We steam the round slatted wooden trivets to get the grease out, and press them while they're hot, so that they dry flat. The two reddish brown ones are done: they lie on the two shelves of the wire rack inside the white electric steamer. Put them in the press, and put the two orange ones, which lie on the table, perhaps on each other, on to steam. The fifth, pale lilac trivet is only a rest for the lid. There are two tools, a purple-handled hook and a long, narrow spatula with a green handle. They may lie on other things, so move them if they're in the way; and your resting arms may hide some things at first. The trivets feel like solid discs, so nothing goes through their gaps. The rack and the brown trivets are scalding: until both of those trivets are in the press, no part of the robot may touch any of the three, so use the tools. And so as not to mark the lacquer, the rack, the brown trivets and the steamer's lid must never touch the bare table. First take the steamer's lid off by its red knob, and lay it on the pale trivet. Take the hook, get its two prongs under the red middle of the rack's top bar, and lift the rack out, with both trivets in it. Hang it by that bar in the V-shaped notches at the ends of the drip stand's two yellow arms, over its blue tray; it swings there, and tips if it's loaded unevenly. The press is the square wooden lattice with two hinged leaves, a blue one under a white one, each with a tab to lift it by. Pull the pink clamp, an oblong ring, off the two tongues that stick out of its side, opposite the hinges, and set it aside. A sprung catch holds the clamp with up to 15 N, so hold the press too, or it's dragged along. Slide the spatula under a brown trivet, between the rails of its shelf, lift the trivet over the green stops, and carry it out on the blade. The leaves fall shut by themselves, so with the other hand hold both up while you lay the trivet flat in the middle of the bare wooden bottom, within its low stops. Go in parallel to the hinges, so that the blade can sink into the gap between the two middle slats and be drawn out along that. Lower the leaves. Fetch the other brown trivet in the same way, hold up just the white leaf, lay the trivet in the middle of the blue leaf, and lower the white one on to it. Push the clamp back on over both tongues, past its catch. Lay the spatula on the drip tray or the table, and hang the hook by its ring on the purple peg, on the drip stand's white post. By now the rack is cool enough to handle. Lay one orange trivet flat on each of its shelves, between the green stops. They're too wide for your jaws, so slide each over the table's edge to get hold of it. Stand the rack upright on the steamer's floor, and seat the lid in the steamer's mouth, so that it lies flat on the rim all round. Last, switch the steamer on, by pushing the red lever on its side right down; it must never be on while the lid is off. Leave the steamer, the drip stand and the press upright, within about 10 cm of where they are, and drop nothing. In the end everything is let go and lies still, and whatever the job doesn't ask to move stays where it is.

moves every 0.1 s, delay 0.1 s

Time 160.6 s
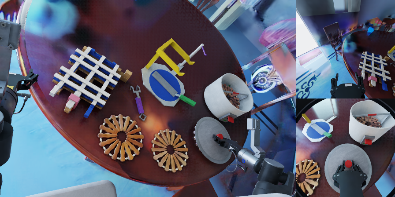C551 R667659331497574567600501504028e627617218 L471629333490558581599502511071e482621205

R502505502
R501504502
R501505502
R501505502
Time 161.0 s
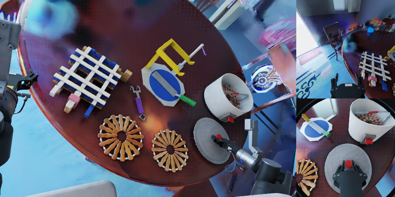C551 R668662331497575566600500505028e628617218 L471629333490558581599502511071e482621205

R500505501
R500503501501500500518
R500501501501500500518
R500499501500500500515e503498498
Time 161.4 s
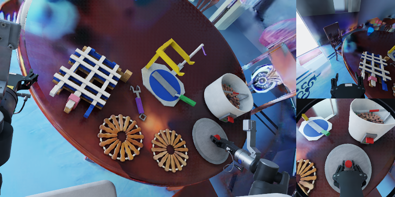C551 R668664331497574567600500505035e628617219 L471629333490558581599502511071e482621205

Re504498498
hold
hold
hold
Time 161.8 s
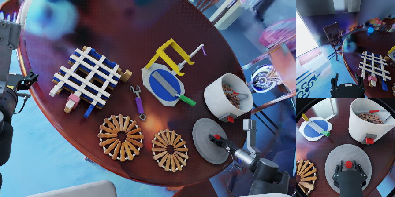C551 R668664331497574567600500505044e628617218 L471629333490558581599502511071e482621205

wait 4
R500492493
R501484486
R498484486
R493488490500499499500
R479489497500493496500
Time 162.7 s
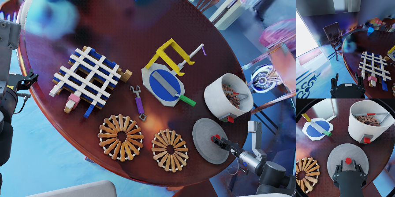C551 R667658328497574567600500505044e629615215 L471629333490558581599502511071e482621205

R470490502499488492500
R476494503499490494500e511492493
R476493505499491495500e513492496
R471493506498489493500
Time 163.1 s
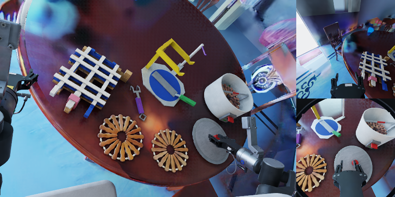C551 R658655328495575566598492517044e631613211 L471629333490558581599502511071e482621205

R470492507499489493500
R470493508499489493496
R467492508499488493500
R470492508499489494500
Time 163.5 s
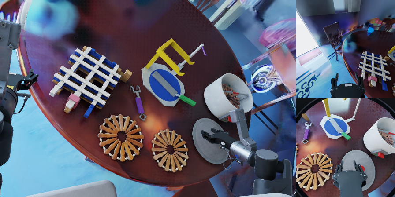C551 R646652331492577563593483532042e636611212 L471629333490558581599502511071e482621205

R471493507499489493500
R467492509499488492500
R469492508499489494500
R469493510500489494500
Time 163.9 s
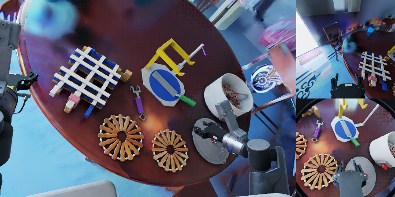C551 R633649334491580559585475547041e643609216 L471629333490558581599502511071e482621205

R467496510500488492500
R470497509500489494500
R469499509500489495500
R467503510500487494500e507504526
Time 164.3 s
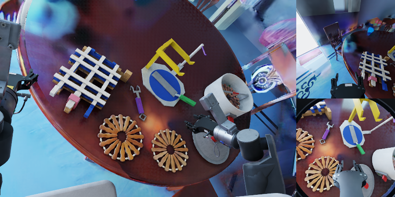C551 R621648338489581557574468559041e649608224 L471629333490558581599502511071e482621205

R470503509500488495500e503505523
R470505509500489495500
R468508510500488494500
R471507509500489495500
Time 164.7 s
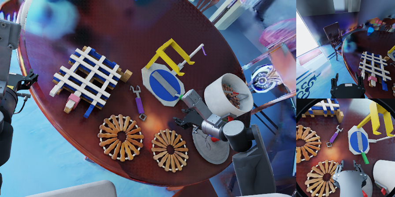C551 R609651341487583554560463571041e652609233 L471629333490558581599502511071e482621205

R471507510500489495500
R468509510500487494500
R471507509500489495500e494505526
R472506510501489495500e490507525
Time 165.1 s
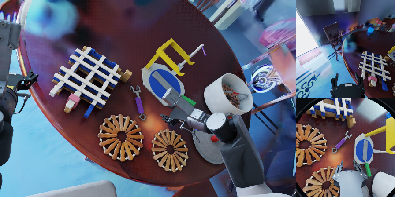C551 R597655344485584551544459580041e653609245 L471629333490558581599502511071e482621205

R470506509500489496500
R473506508500490496500
R482503508501493497500
R485503506500495497500
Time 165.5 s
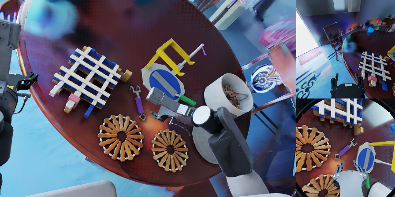C551 R587657347483585549530457585041e650611254 L471629333490558581599502511071e482621205

R487503505500495497500
R488501505500496498500e491505508
R491501504500496498500e491505505
R490501503500497500500
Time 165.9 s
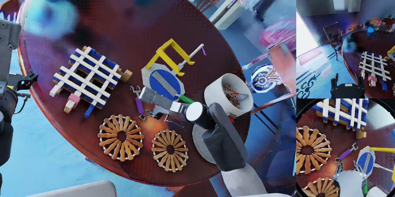C551 R582659348483586548523456587041e648612259 L471629333490558581599502511071e482621205

R492502503500498499500
R492502503500498499500
R492501502500497499500
R493501502
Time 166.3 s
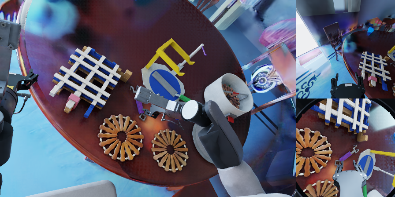C551 R580660349483586547519456588041e647612261 L471629333490558581599502511071e482621205

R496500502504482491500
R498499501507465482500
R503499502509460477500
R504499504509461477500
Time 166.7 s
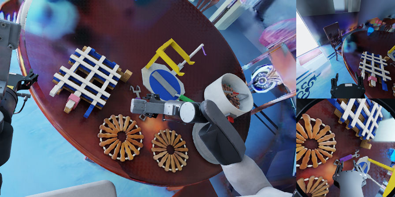C551 R577660349481586547481450585041e651607266 L471629333490558581599502511071e482621205

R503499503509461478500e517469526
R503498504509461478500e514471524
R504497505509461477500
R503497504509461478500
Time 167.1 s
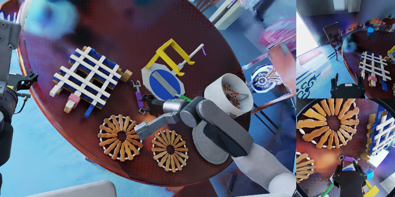C551 R577660348482587546424458549041e657596275 L471629333490558581599502511071e482621205

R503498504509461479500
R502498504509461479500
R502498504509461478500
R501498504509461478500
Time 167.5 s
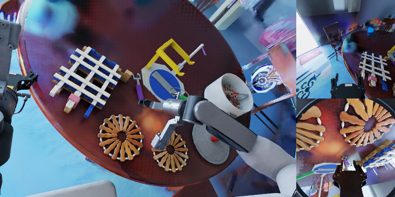C551 R578660349482587546402484492041e659590281 L471629333490558581599502511071e482621205

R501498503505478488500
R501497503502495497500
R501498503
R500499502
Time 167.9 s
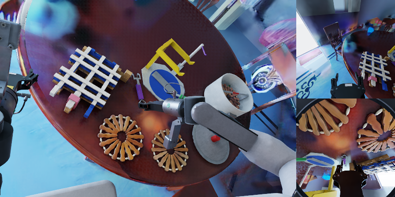C551 R578660349482587546406500465041e659587283 L471629333490558581599502511071e482621205

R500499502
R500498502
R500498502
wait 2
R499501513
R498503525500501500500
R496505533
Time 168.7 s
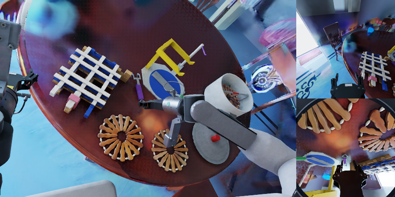C551 R578661352483587547406500465041e658588284 L471629333490558581599502511071e482621205

R494504534500502501500
R495504530
R496501517
R497504513
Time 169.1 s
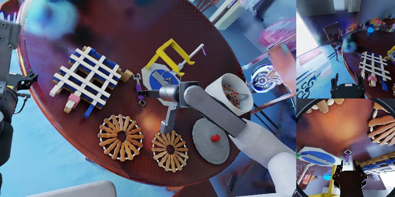C551 R577662364483587547406500467041e652590289 L471629333490558581599502511071e482621205

R496508512
R497509512
R497506509
R497506506
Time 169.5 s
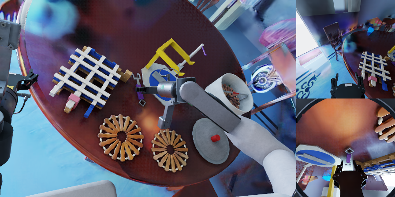C551 R577665369483587547405500467041e649591291 L471629333490558581599502511071e482621205

R497506504
R497507503
R498506503
R498506503
